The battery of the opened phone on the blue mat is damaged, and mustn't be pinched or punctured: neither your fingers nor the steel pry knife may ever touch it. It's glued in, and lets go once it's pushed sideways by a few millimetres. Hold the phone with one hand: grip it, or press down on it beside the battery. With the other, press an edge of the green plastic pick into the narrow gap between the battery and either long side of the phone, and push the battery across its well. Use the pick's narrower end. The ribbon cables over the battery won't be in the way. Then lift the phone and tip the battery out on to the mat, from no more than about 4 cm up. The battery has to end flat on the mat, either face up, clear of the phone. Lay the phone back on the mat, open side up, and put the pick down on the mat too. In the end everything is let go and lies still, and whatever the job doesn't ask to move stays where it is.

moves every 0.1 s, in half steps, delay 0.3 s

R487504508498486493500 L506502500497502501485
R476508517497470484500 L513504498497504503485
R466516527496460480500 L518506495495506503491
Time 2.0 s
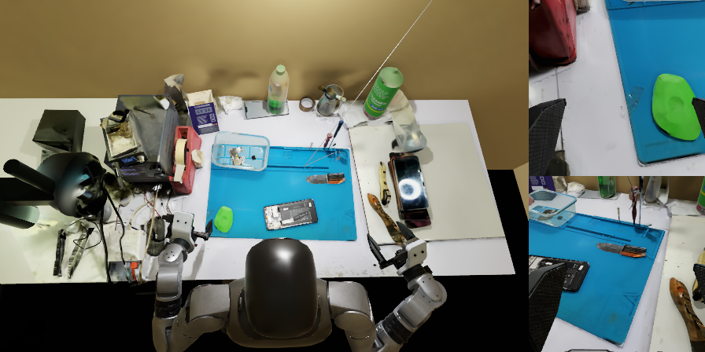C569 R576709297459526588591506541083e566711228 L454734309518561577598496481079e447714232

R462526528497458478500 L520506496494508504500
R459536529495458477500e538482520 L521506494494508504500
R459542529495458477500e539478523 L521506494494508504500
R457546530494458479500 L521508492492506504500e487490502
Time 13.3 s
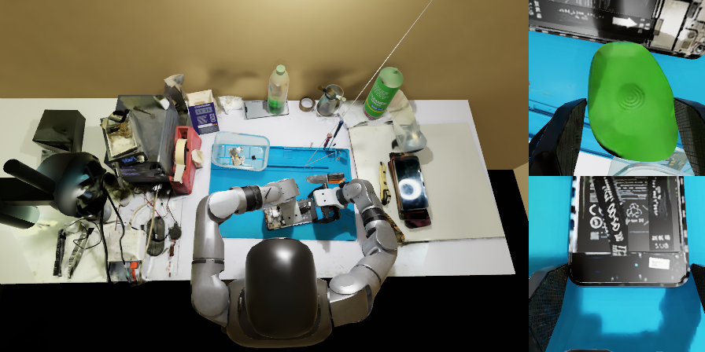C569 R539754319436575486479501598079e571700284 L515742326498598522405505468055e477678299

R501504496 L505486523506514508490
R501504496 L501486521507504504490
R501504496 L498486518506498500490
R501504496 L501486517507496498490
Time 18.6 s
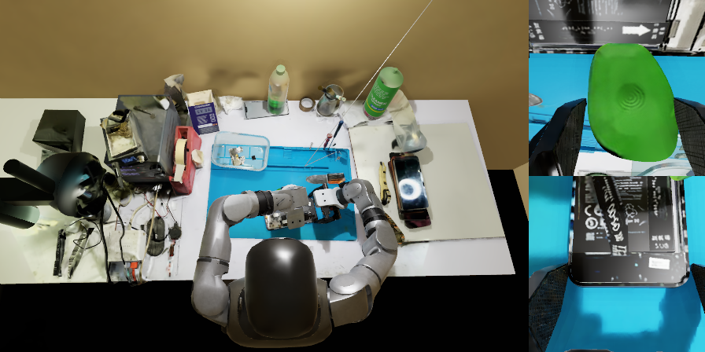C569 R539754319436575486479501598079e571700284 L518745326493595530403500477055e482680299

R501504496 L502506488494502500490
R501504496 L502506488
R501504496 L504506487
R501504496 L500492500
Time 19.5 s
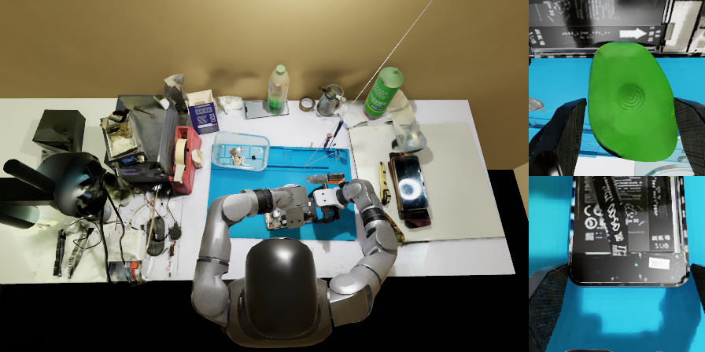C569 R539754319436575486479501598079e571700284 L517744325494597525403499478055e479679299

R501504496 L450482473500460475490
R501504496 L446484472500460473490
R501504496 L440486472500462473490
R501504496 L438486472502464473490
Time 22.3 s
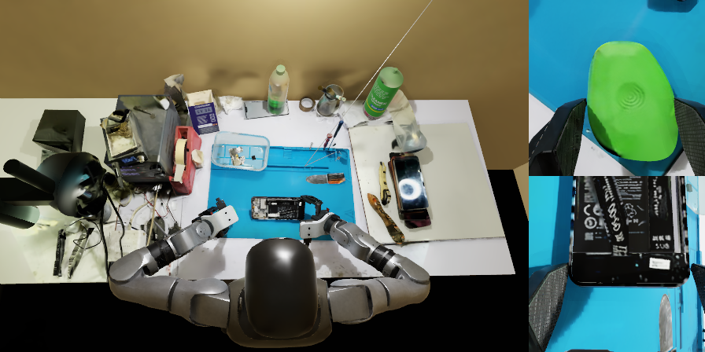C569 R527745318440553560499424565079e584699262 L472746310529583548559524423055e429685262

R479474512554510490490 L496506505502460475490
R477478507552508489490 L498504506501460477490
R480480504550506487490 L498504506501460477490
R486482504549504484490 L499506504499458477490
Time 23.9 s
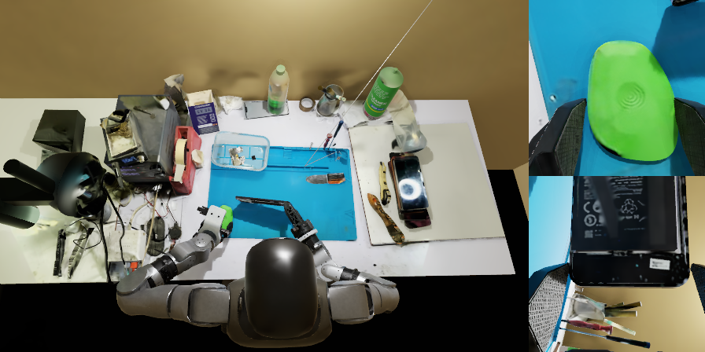C569 R518736319448502585474404486079e573713257 L470753312523575562594500466055e430695255

R498490499506498496490 L501500496
R498492499
R499494497
R501494498
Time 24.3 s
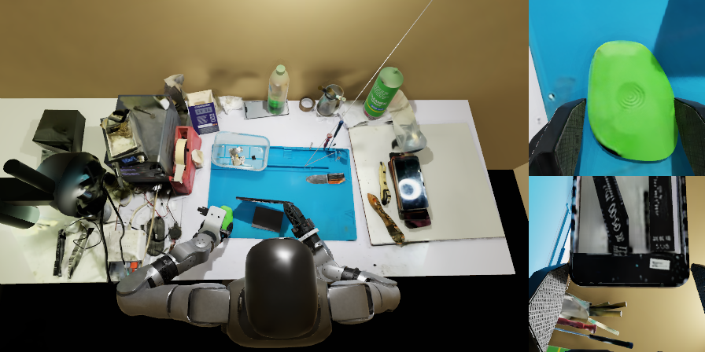C569 R518734320447500585469407480079e574713258 L470754311523575562594500465055e430695255

R500494500
R500494500
R498496499
R498496499
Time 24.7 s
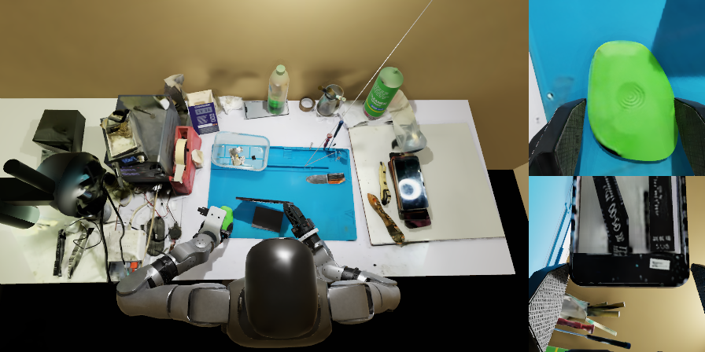C569 R518734319447500585469407480079e574713258 L471753311524575562594500465055e430695255

hold
hold
hold
hold
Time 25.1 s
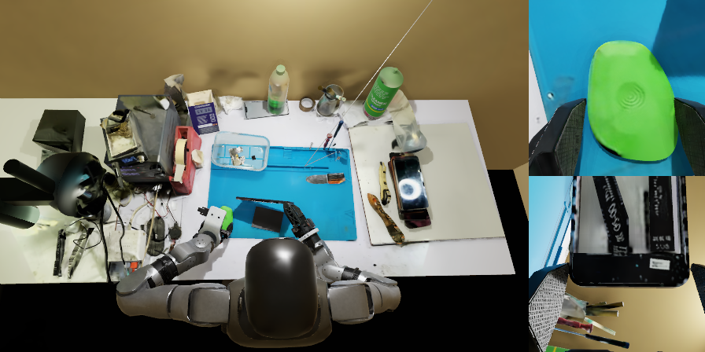C569 R518734319447499584468407479079e574713258 L471753311524575562594500465055e430695255

R502508501487502513490 L500500500499500502514
R504516501476506524490 L500500500500500500513
R505522504465508531490 L500500500500500500510
R506520508463510530490
R505514510460508527490 L497478495
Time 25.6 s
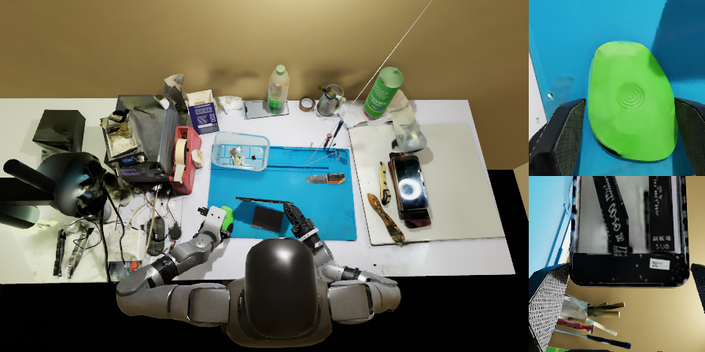C569 R519735319447501585473405485079e574713258 L471754311524575562593500464065e430695255

R506510513457508522490 L494456487
R506508513456506519490 L495442477
R506508514454504519490 L498440472
R507508517454504519490 L498442468
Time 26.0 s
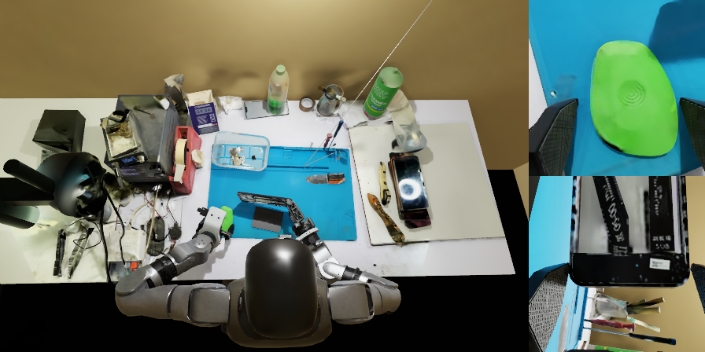C569 R520738321451513586488401508079e575712258 L469751310523575562593501464066e429691254

R507508519452504518490 L498442468
R507508519453504516490 L504460482
R508506521453504514490 L509476499504500493500
R508508520453504514490 L509492505
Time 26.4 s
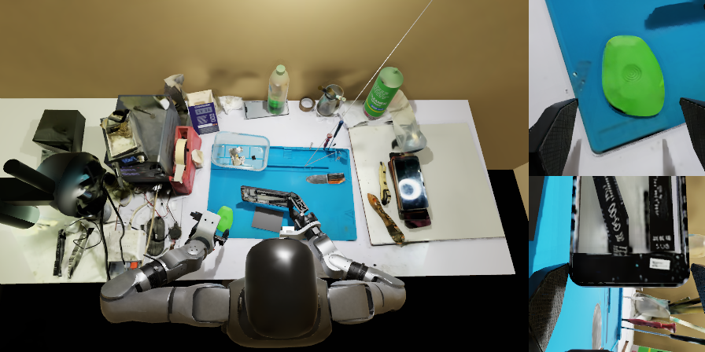C569 R522740324452534581499408539079e577709260 L466740303521576561593502464066e427678253

R508508521453504516490
R507508519453502516490
R510510520453504514490
R512512521453504514490
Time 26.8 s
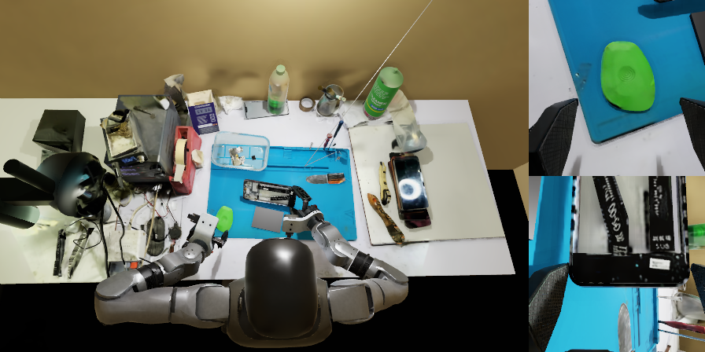C569 R523742327450551569507422563079e578707265 L467738303523574563593501464066e428674252

R510512520453504514490
R509512518453504514490
R506512514453504514490e482502530
R506514513453504516490e479502531
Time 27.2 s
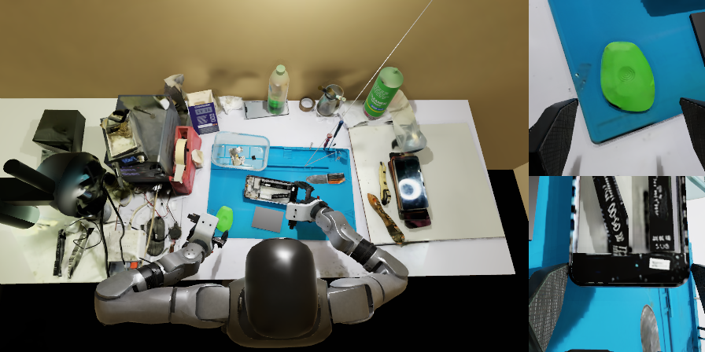C569 R524744329447564556512440579079e577706269 L467738303523574563593501464066e428674252

R505512512453504516490
R506512513453504514490
R502514507453504516490
R503516505455504517490
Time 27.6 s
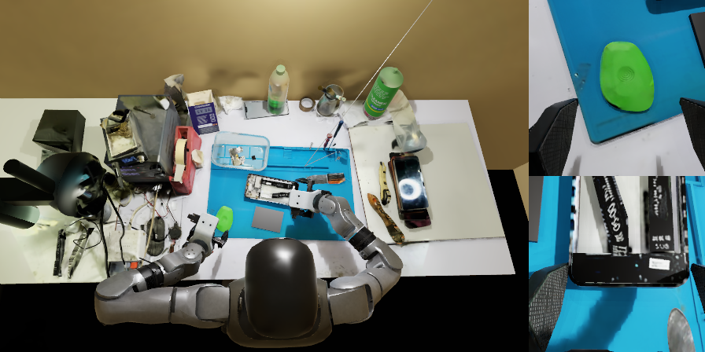C569 R525748330443574537516466593079e574706275 L467738303524574563593500464066e428674252

R501514504459502516490
R499508504469502513490
R501504504483502507490
R501502504494502506490
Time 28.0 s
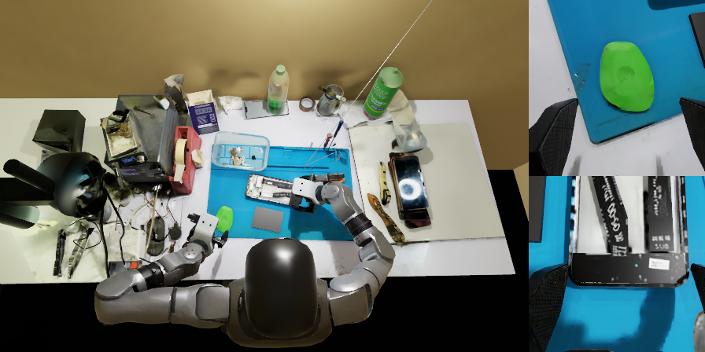C569 R525752331438577515519496598079e569705281 L467738303524574562593500464066e428674252

R496500505
R494496506
R494500506
R494504506
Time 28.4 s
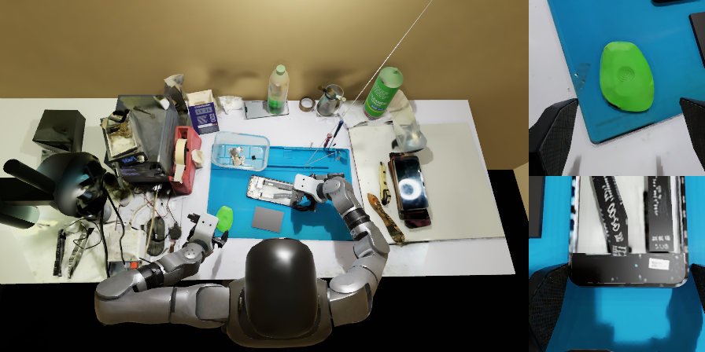C569 R526754330437577512519501598079e567705283 L467738303524574562593500464066e428674252

R494504504
R494502504
R494502504
R494502504
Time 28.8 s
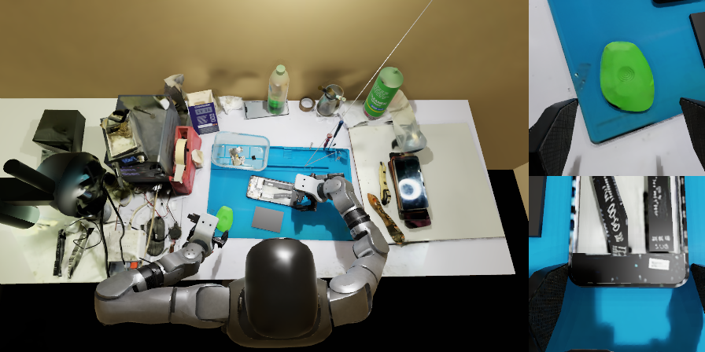C569 R525754331436576511518501598079e567705283 L467738303524574563593500464066e428674252

R494502504
R494502504
R494502504
R494502504
R494502504499504502514
R494502504
R494502504
R496500501
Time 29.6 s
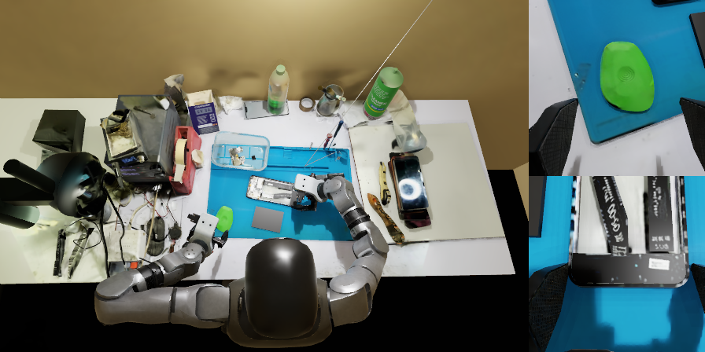C569 R525754331436576511518501598081e567705283 L467738303523574563593500464066e428674252

R496500501
R496500501
R498494499
R502486501
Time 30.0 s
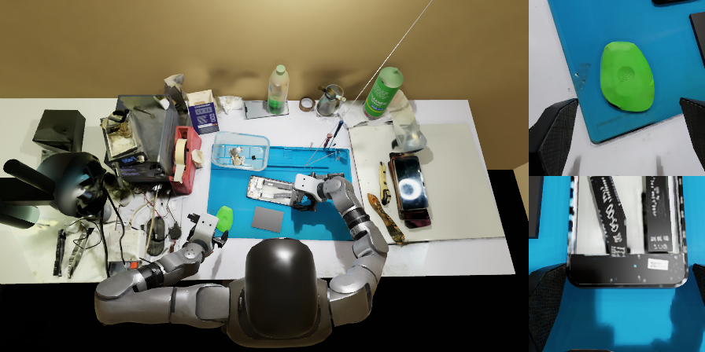C569 R525754331436576512519500598082e567705283 L467738303523574563593500464066e428674252

R513464494
R523442488
R518424485500500506500
R506418481499500508500
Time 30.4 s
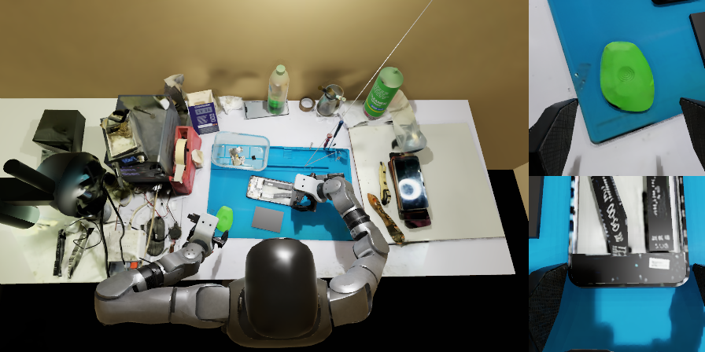C569 R527753330437577512519500598082e569704282 L467738303524574563593500464066e428674252

R498442487499500508500
R493466496498502506500
R495484503498502506500
R500488506
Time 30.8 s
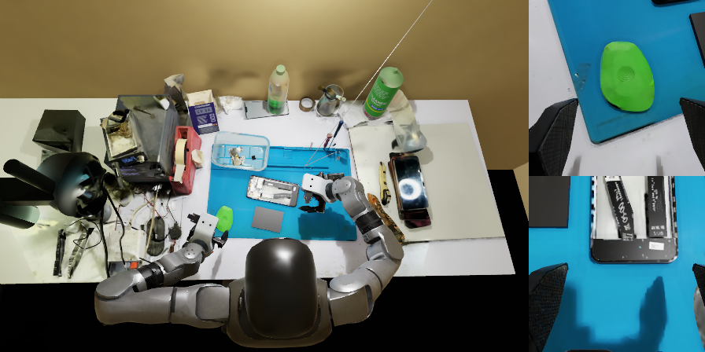C569 R530743327437577512519500598082e574701280 L467738303524574563593500464066e428674252

R498486508
R499486508
R500488506
R501494504
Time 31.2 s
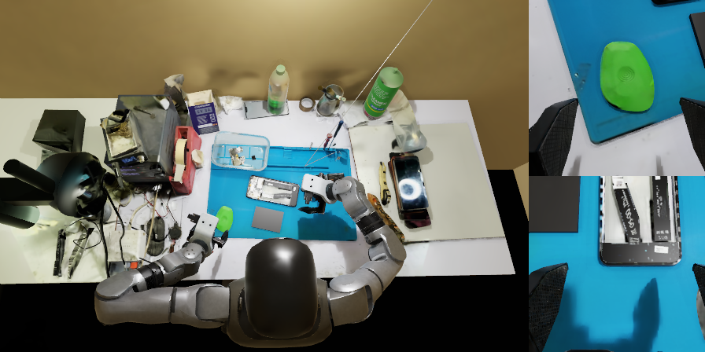C569 R529742327436576511519501598082e575700280 L467738303524574563593500464066e428674252

R501496503
hold
hold
hold
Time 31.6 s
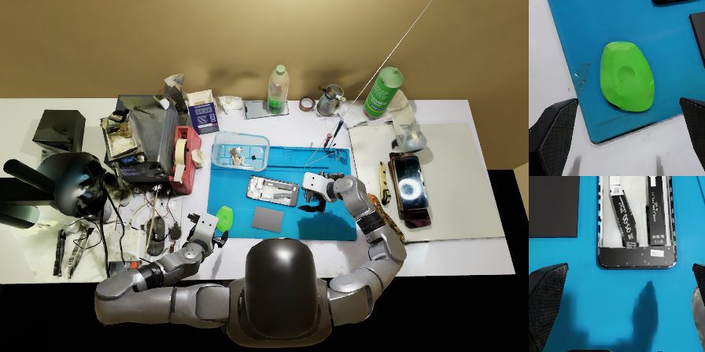C569 R529741327436576512520502598082e575700280 L467738303524574563593500464066e428674252

hold
hold
hold
hold
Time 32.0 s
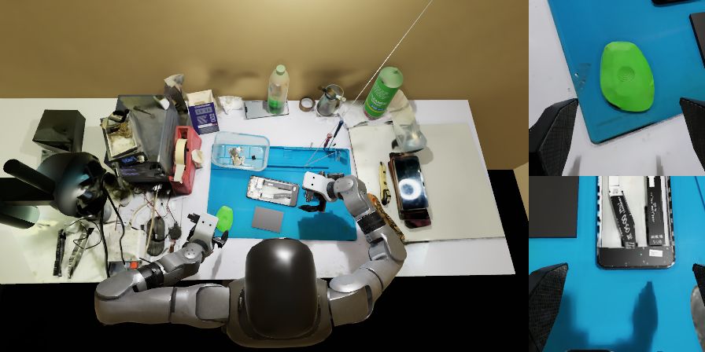C569 R530741327435575512520502598082e575700280 L467738303524574563593500464066e428674252

hold
hold
hold
hold
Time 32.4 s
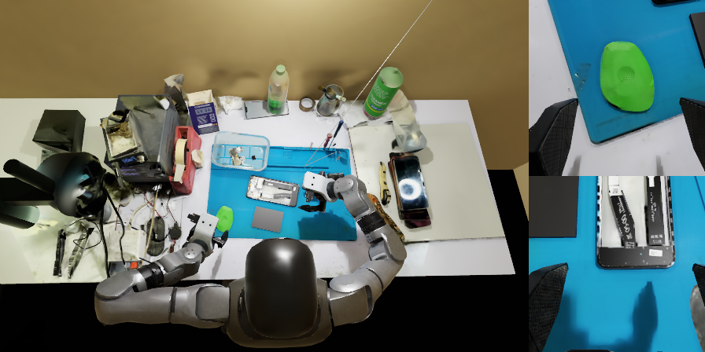C569 R530741327435575512520502598082e575700280 L467738303524574563593500464066e428674252

hold
hold
hold
hold
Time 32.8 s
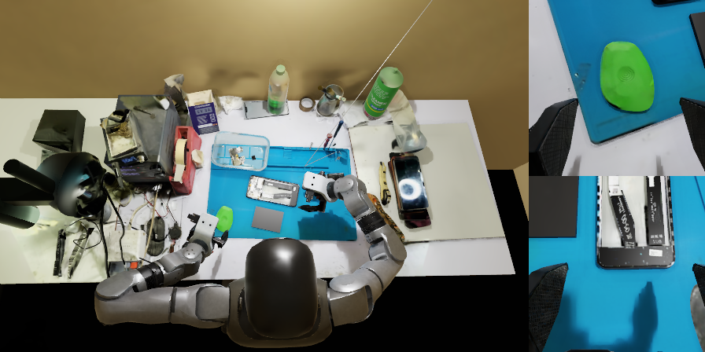C569 R530741327435575512520502598082e575700280 L467738303524574563593500464066e428674252

done
